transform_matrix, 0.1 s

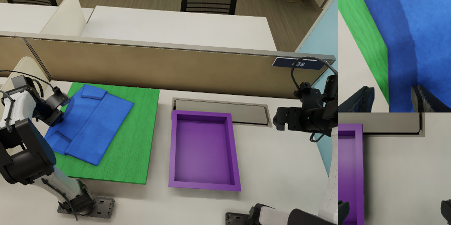R 275 -352 315, 46 1 -89, 2 -100 0, 81. L 305 507 126, 30 6 -95, -43 -89 -19, 32. Camera -92 12 858, 55 3 -84, 10 -99 3
right matrix: 0.887 0.021 0.461 0.275 0.017 -1.000 0.012 -0.352 0.462 -0.002 -0.887 0.315; gripper: 0.081
left matrix: 0.854 -0.426 0.299 0.305 -0.462 -0.885 0.058 0.507 0.241 -0.187 -0.952 0.126; gripper: 0.032

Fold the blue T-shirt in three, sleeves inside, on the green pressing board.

right matrix: 0.887 0.021 0.462 0.276 0.017 -1.000 0.012 -0.352 0.462 -0.003 -0.887 0.315
left matrix: 0.858 -0.415 0.303 0.306 -0.452 -0.890 0.059 0.508 0.245 -0.188 -0.951 0.119; gripper: 0.033
